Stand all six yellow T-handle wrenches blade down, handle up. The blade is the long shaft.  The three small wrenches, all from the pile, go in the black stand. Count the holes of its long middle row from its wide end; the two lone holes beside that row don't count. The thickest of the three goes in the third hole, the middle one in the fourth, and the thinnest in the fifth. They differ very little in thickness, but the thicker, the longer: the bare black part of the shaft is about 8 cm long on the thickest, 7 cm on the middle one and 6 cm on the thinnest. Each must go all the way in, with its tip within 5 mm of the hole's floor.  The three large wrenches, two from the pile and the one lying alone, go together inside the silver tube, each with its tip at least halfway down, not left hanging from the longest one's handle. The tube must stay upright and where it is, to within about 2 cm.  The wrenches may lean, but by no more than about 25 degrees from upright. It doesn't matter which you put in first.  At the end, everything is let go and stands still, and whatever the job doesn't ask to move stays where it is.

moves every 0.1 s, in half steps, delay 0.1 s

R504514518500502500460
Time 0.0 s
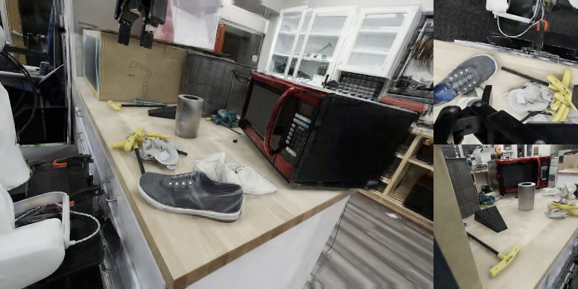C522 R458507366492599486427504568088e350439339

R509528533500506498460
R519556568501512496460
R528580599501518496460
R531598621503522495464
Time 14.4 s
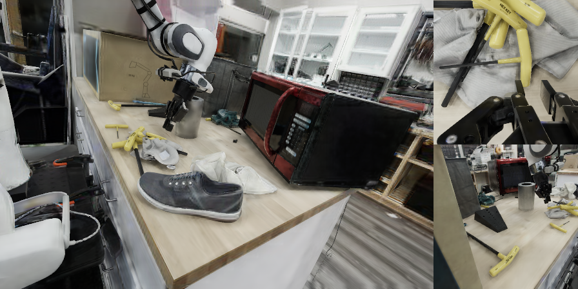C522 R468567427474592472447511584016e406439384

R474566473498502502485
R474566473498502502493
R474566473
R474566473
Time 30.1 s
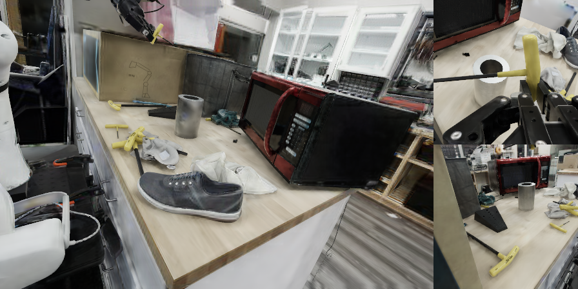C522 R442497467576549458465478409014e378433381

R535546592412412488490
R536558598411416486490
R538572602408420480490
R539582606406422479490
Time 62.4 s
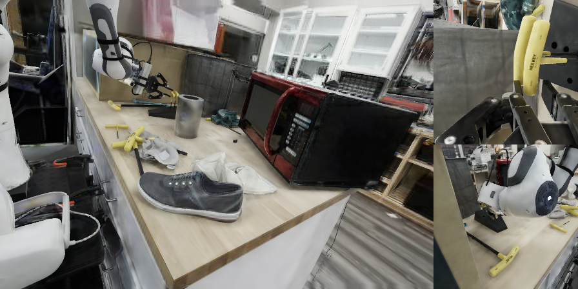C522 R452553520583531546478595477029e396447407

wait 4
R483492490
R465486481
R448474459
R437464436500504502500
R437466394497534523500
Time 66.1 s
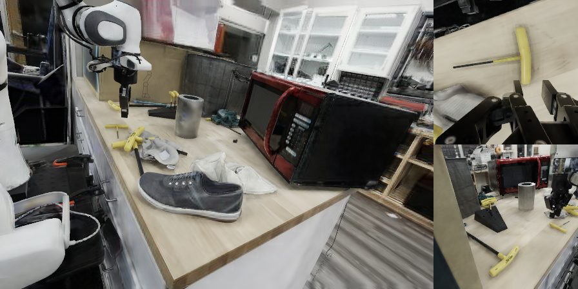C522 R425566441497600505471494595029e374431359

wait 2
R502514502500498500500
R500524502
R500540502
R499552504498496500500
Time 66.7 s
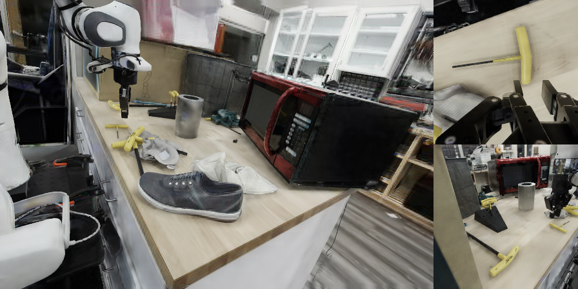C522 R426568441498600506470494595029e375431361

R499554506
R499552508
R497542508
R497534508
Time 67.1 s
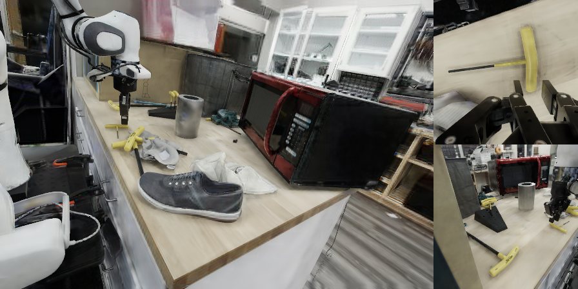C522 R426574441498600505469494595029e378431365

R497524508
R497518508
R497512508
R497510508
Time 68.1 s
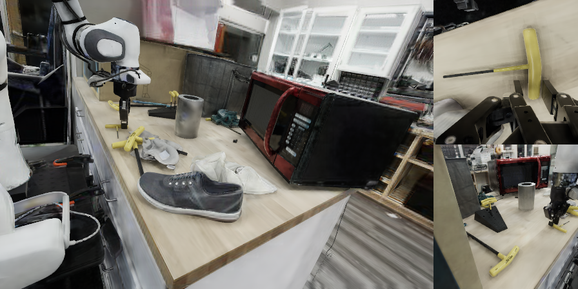C522 R425578441498600505469495595025e380431369

R501500506500500500475
R503498506500500500485
R503498504500500500488
R502498502500500500488
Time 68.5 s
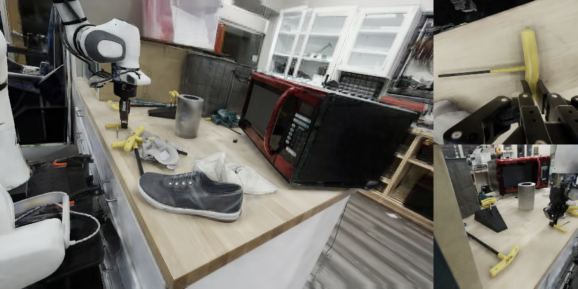C522 R425578442498600505469494595013e381431369

R500500500500500500488
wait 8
R500480498
R500460498
R491436505
R479418511
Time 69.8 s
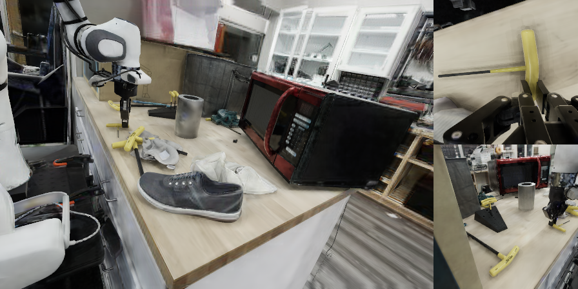C522 R426576443498600506468494595013e379431368

R463412521
R450414529
R451432525
R458448518
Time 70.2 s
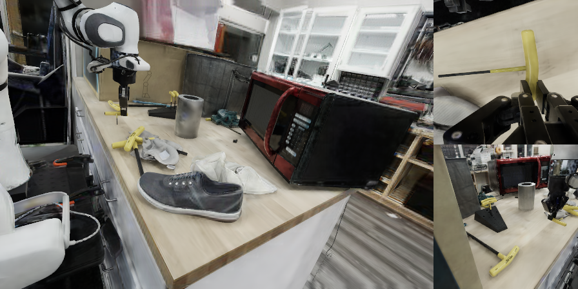C522 R421565448498600506467493594013e374431361

R475468506
R486482498496506503490
R491490495496506503490
R493492495496504503490
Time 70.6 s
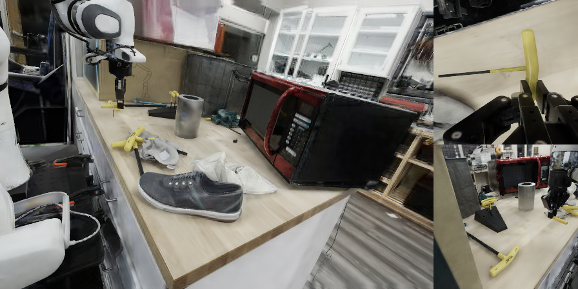C522 R418562450498600507467493594013e372431359

R493492495496504503490
R493492495496504501490
R495492497
R497492496
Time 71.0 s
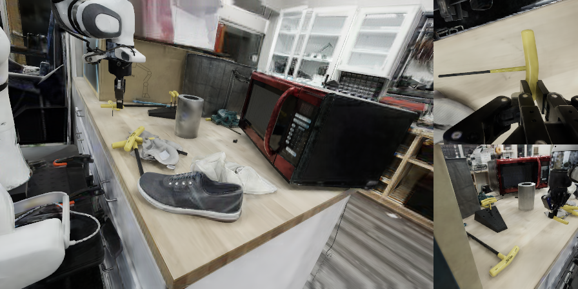C522 R417562449497600505468494594013e372431358

R501494496
R503498495
R506500497
R506502497
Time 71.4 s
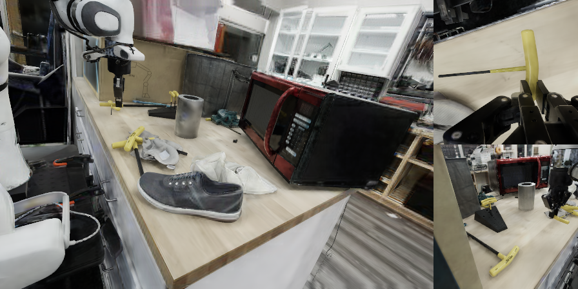C522 R417561449497600505468494595013e371431358

R504502497
R504502497
R502502498
hold
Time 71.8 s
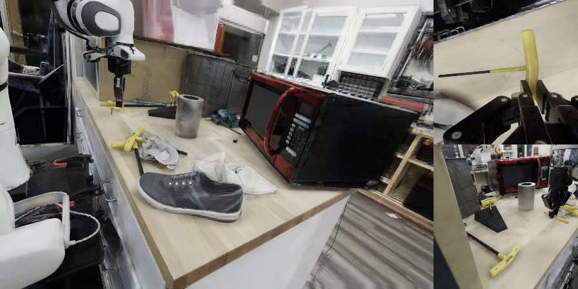C522 R417561449498600505468494595013e371431358

hold
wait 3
R502500498496484499490
R502498498489468495490
R502494502481438493490
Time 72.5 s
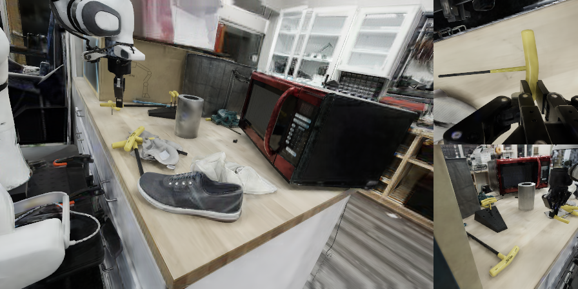C522 R417561448499600503463497593013e371431358

R503488508474414489490
R506486515466396489490
R507486521462388489490
R508484527458384492490
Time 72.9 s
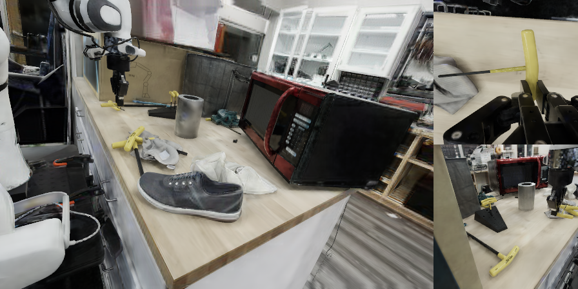C522 R419558446510599489426515566013e372431360

R508484531455384492490
R511482537451384495490
R514482542449386495490
R517482548445386495490
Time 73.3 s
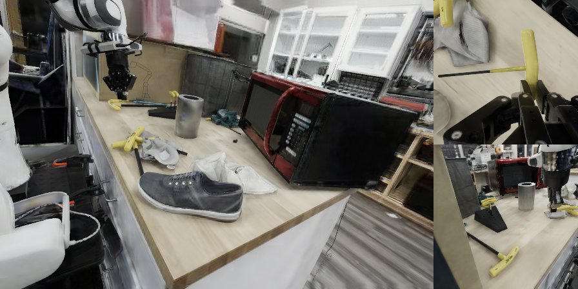C522 R422555448527593476405530510013e374431366

R520482554441388496490
R521482562437390497490
R523482567435392495490
R526482575431394495490
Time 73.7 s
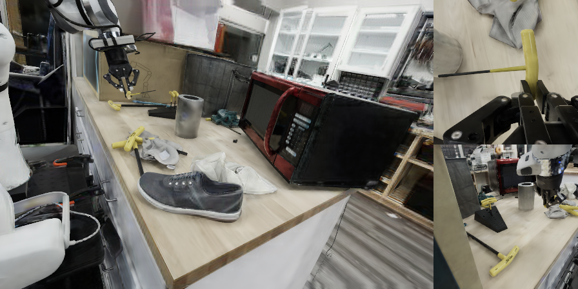C522 R426550454549582470419529449013e376432373

R527484579428396494490
R528486587424398492490
R531488591422400489490
R531492595417404485490
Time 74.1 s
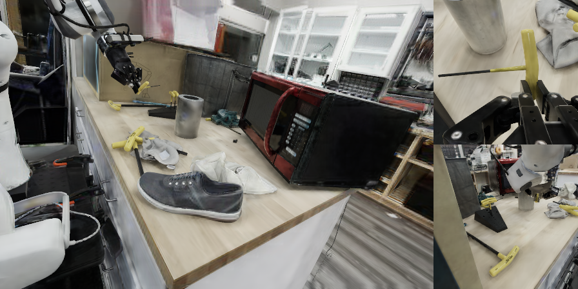C522 R433545464570566474459508409013e379434382

R534494598415408483490
R534498600412412480490
R535502604412414478490
R536506602409418472490
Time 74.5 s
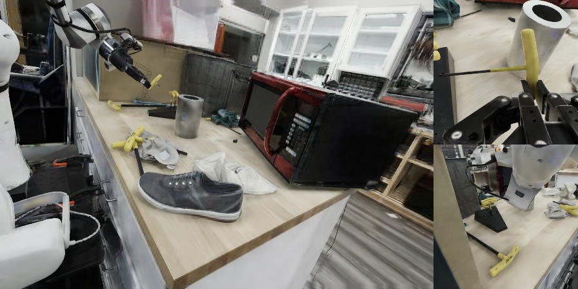C522 R441541477588546487502470405013e382436390

R536510600409420468490
R535516596408424462490
R535522592407428458490
R535530580407432452490
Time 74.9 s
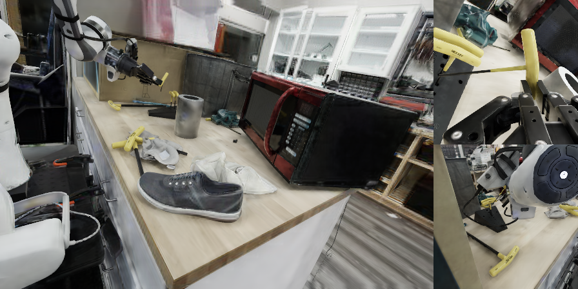C522 R448538491596525510525430433013e385440397

R532538568408436448490
R525542551418444449490
R517544538427452454490
R507540523445464465490
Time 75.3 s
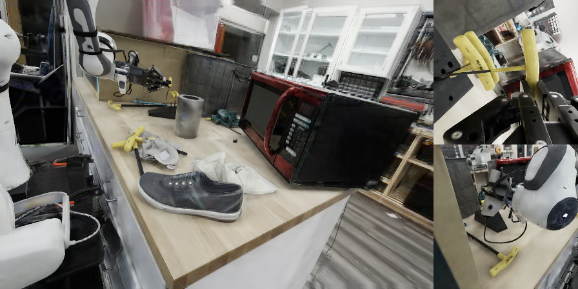C522 R455540501594506533515405472013e389443403

R500536514456474474490
R491530505470484484490
R486526500479490493490
R485526496483494496490
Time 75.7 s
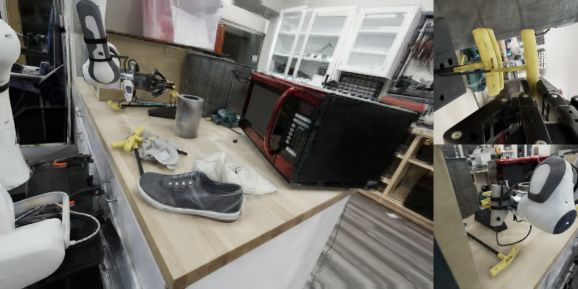C522 R457541504591501542507401487013e390445405

R485526496488496500490
R487526494488498500490
R489526491488498500490
R491524493490498501490
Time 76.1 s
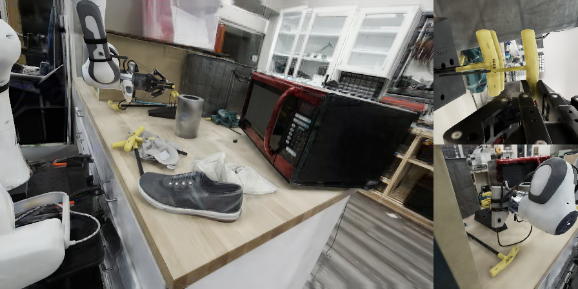C522 R456542504590501543506401490013e390445405

R495520495494500503490
R498514498
R500508500
R502506502
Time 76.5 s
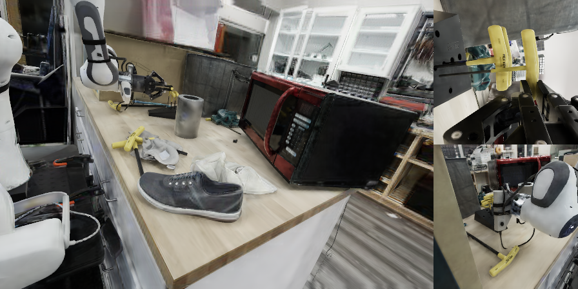C522 R455544503590502543505400492013e390445406

hold
hold
hold
hold
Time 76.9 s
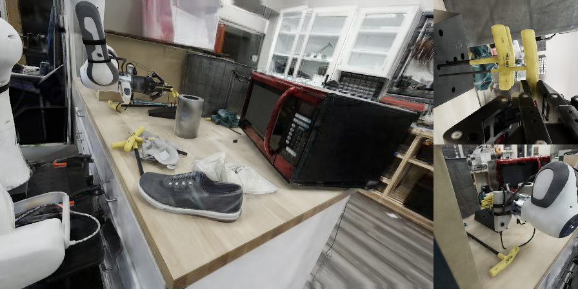C522 R455544503590502543506400493013e390445406

hold
hold
hold
hold
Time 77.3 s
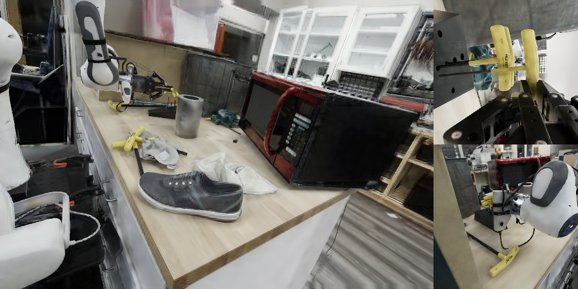C522 R455544503590503543507401492013e390445406

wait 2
R498502500
R498506502
R497508505
R497510506
R495512509
R495512509
R495510509
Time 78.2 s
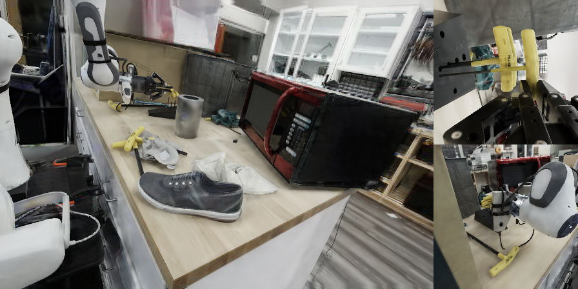C522 R455545504590503543507401492013e390445406

R495506507
R497504505
R496502503
R496500503
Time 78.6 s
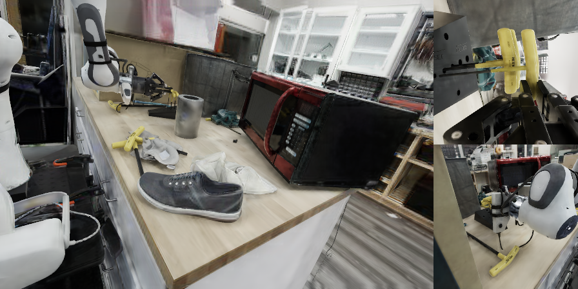C522 R455546504590504543507401493013e390446407

hold
hold
hold
hold
hold
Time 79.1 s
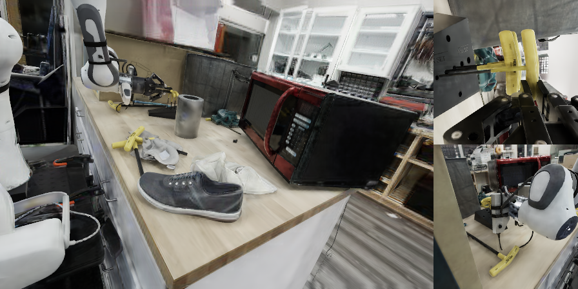C522 R454546505590503543507401492013e390446407

hold
hold
hold
hold
hold
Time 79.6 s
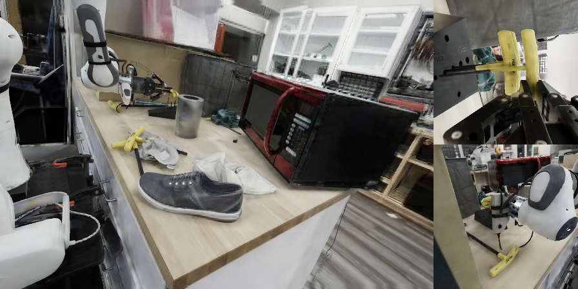C522 R454546504590503543507401492013e390446408

R500502498
R500504498
R500508500
R500508500
R500508500
R500508502
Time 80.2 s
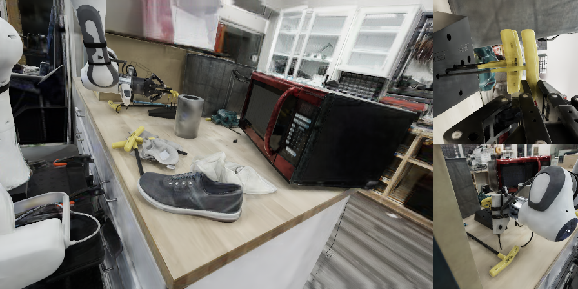C522 R454547504590503543507400493013e390447408

R500508502
R501508504
R501506504
R501504504
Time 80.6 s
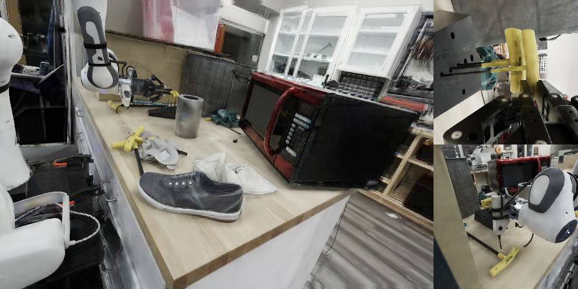C522 R455548504590503542506400493013e390447409

hold
hold
hold
hold
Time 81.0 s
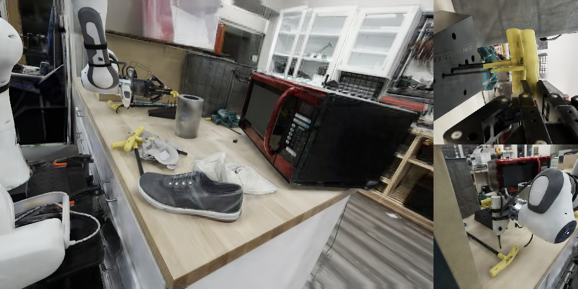C522 R455548504591503542507401493013e391447409

hold
hold
R501504504
R501508506
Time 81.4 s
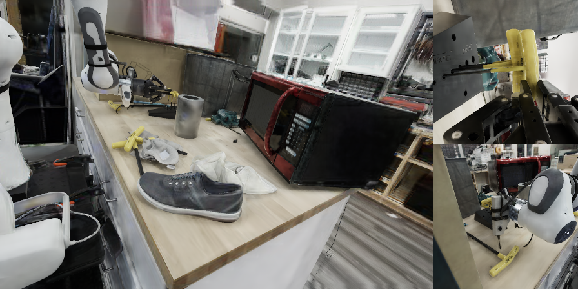C522 R455548504590503542507401492013e391448409

R501516506
R501522504
R500524502
R502524502
